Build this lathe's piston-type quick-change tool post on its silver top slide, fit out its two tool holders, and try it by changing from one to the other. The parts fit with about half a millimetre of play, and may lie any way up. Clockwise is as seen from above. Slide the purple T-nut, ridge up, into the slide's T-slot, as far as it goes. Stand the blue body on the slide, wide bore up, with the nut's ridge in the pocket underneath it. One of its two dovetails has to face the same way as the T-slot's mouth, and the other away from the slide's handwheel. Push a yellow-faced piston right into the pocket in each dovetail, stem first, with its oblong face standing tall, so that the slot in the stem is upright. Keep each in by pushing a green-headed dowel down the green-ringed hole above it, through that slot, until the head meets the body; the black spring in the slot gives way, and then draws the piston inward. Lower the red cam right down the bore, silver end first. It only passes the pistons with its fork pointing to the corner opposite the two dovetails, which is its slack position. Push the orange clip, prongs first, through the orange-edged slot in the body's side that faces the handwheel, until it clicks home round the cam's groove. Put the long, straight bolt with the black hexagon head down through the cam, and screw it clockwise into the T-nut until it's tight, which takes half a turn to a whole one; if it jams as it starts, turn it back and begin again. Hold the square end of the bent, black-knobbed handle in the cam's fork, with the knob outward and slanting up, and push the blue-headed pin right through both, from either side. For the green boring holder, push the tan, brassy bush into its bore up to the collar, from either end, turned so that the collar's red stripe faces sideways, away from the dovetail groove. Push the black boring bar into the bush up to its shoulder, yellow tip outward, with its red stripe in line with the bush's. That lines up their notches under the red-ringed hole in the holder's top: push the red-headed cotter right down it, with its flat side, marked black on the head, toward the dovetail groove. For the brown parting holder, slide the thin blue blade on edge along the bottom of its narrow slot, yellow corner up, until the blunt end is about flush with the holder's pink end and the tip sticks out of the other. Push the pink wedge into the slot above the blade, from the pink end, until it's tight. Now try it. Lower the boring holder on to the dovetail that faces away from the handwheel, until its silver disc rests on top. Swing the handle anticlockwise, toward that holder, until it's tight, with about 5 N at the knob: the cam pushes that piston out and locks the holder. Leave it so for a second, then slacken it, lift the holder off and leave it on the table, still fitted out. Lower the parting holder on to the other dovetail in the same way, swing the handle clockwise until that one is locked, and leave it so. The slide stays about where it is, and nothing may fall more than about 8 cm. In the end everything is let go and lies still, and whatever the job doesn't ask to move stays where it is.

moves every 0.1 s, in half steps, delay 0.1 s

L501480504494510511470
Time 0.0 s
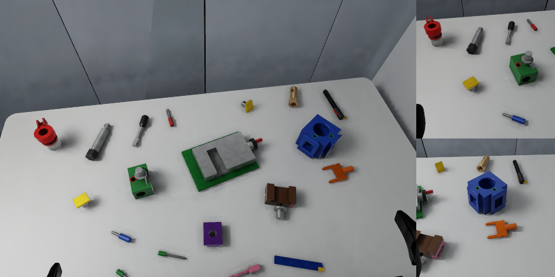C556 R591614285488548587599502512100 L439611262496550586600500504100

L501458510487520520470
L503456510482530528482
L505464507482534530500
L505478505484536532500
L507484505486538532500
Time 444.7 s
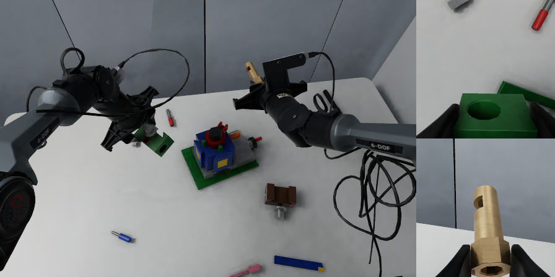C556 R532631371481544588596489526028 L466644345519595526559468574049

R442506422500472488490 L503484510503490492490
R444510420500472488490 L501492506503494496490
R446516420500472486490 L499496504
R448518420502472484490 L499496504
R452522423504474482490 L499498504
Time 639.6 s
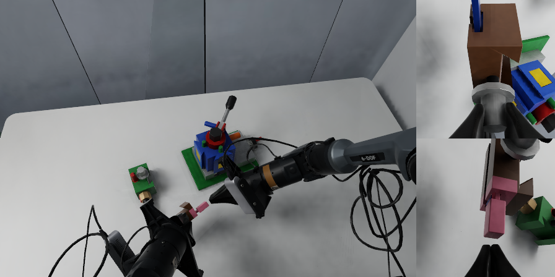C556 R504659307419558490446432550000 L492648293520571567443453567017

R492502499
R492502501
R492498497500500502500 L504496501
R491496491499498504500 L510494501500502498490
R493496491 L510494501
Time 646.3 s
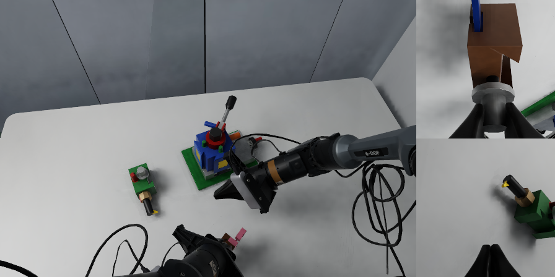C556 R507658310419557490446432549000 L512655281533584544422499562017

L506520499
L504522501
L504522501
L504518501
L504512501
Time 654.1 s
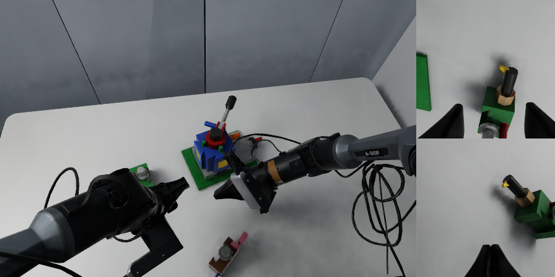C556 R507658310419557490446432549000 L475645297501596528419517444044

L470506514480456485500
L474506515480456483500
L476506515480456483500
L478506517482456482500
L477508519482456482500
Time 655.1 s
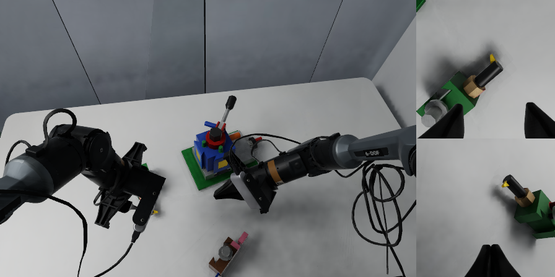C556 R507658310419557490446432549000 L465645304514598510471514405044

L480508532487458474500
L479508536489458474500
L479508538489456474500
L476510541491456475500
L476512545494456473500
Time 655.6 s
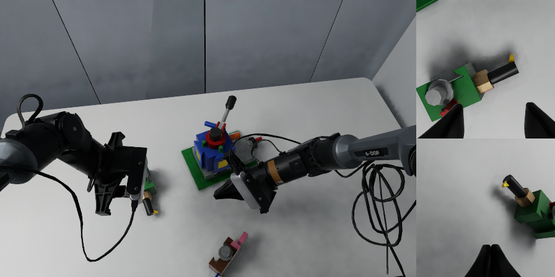C556 R507658310419557490446432549000 L461646311528596509501509400044

L478514545495458473500
L480514546497462475500
L482512542498468482500
L485514538500474486500
L488514533502480488500
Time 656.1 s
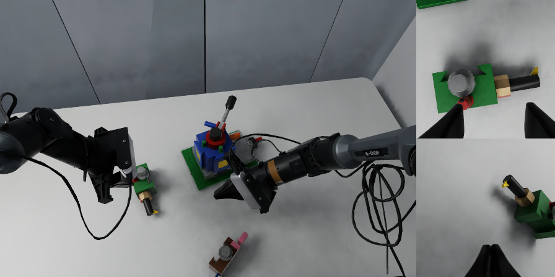C556 R507658310419557490446432549000 L458649317540591513527502404044

L488514529501482490500
L490512527503484492500
L490512527503484492500
L488512527503484492500
L489512525501486492500
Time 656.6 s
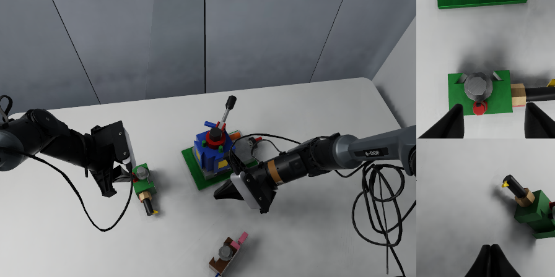C556 R507658310419557490446432549000 L457651322544588518536500407044

L489510519501490496500
L490508513502492498500
L491506509502494500500
L491506509
L491506507
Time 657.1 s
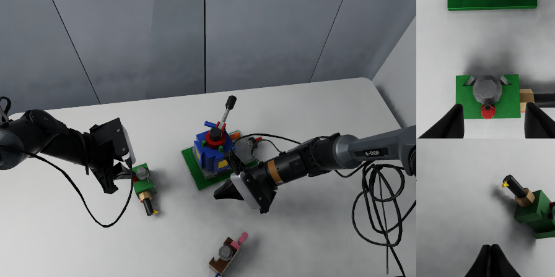C556 R507658310419557490446432549000 L457651323546587519539500408044

L491506505
L491506505
L496504503
L498504500
hold
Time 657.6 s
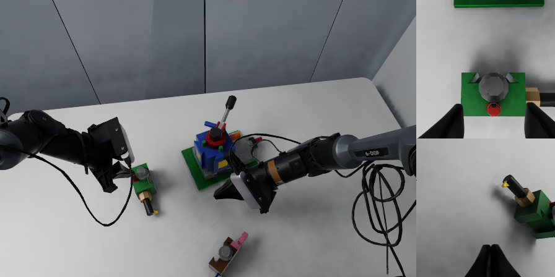C556 R507658310419557490446432549000 L456652324545587521541500409044

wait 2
L512520502498500500493
L520534505498500500493
L524540505
L526536505
L524528505500504498493
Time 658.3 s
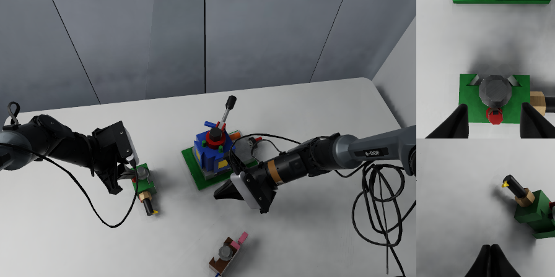C556 R507658310419557490446432549000 L457657325545587521543500410038

L520522503500504498493
L518518502
L516514502
L516514502
L516514500
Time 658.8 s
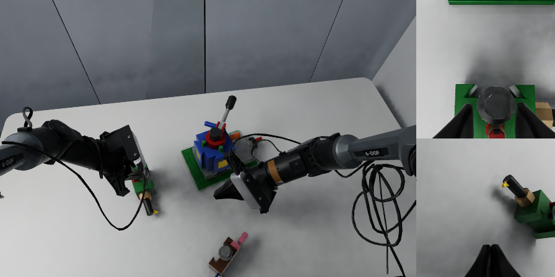C556 R507658310419557490446432549000 L460661326546587521542499409032

L514512500
L512508500
L510506499
L510504499
L510502497
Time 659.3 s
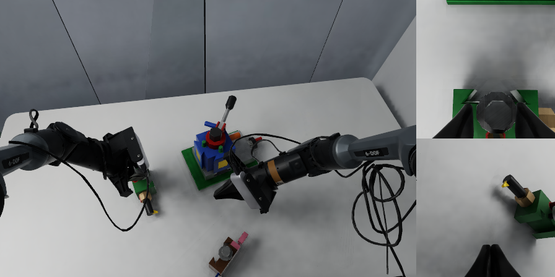C556 R507658310419557490446432549000 L461663327546587521542499409032

L508500497500502500469
L508500497500502500469
L508500497500502500483
L506500499500502500485
L506500499500502500485
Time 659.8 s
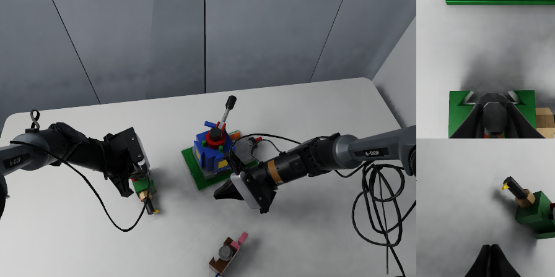C556 R507658310419557490446432549000 L461664327546587521542499409017

L506500499500502500485
L504500499
hold
hold
hold
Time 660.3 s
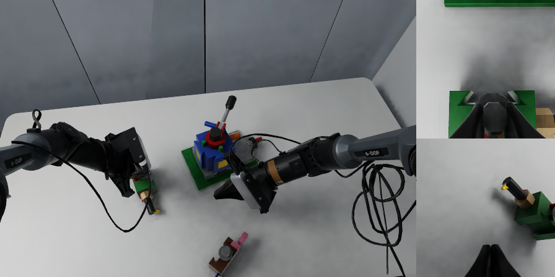C556 R507658310419557490446432549000 L462664327546587520541500409017

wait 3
L498490500
L498482500
L498460500
L500440500
L500444502
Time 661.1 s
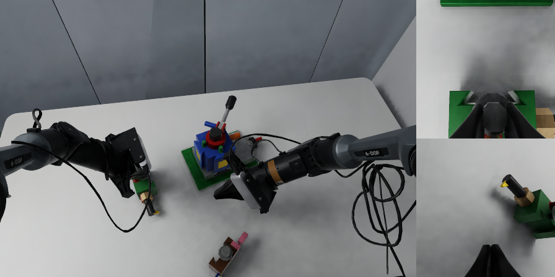C556 R507658310419557490446432549000 L462662326546587519541498409017

L499456508
L499472508
L499478508
L499478510
L499478510
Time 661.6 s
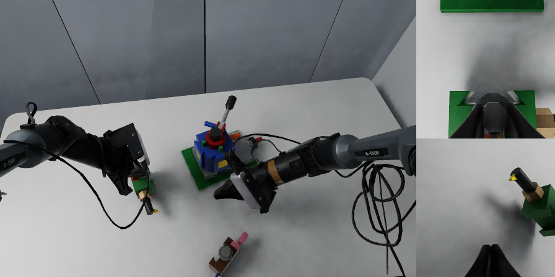C556 R507658310419557490446432549000 L462659325546587518541498409017

L499482508
L497488506
L497494504
hold
hold
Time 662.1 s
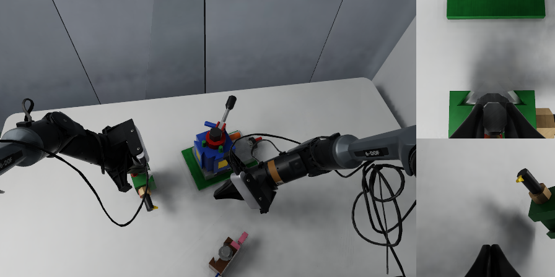C556 R507658310419557490446432549000 L462656326546587520541499409017

hold
R503496506492510501500 L519480511
R508492513484518502500 L538460521
R512488516480522501500 L547452526
R514486518475526503500 L559450526500502498490
R514486516473528505500 L565454525
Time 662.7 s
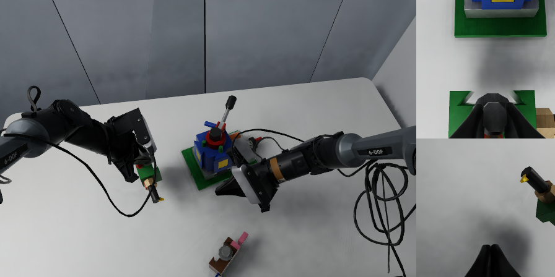C556 R508657312418557493450435557000 L467650330546587520541500409017

R512486516475528505500 L566460523
R512484516475526507500 L568464521
R514484516475526507500 L570466519
R514484516475526507500 L566470519
R514482516473526508500 L571472515
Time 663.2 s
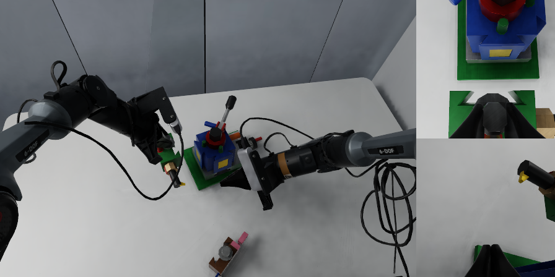C556 R511654316416555500463444574000 L480641335546586520540500408017

R514482516472526510500 L577474514
R512482514475524509500 L573478514498496500490
R514480518472528510500 L547490508
R517478520468532512500 L521502507
R521476525466536514500 L507510505
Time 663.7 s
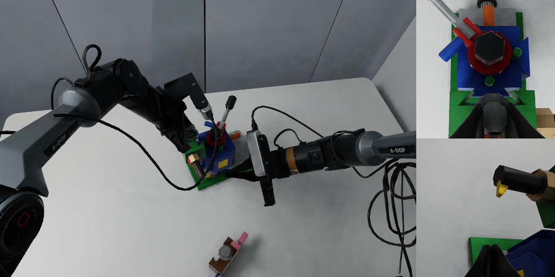C556 R514651320415552507480456588000 L493635337546587519541499409017

R523476525464536515500 L503508506
R525474525466536516500 L503506506
R525474527465536518500 L503504506
R523476525467534518500 L503504506
R521478521470530516500 L503504506
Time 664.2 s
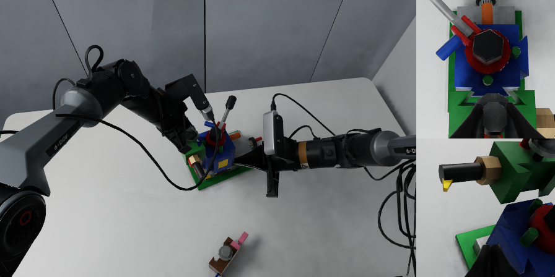C556 R519647326414547517506476597000 L493636337546587518541498409017

R518482517474524515500 L503502506
R511488510485516510500 L503500506
R509490507487512510500 L501498504
R509490507489512509500 L501498504
R511488508487514510500
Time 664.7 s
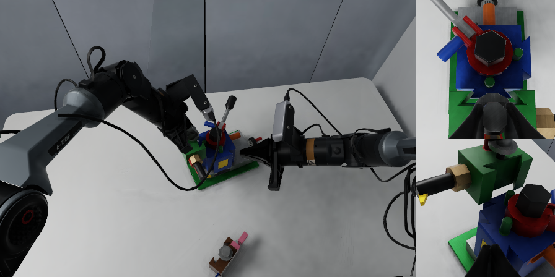C556 R522645330414545524521489597000 L493637337546587519541498409017

R511488508487514510500
R511488510485514510500
R507490507489510509500
R504492503493506507500
R500494500497502506500
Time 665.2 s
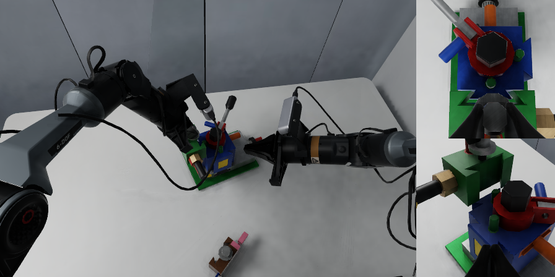C556 R524643331414543527529498596000 L494636338546587519541499409017

R500496498
R500496498
hold
hold
hold
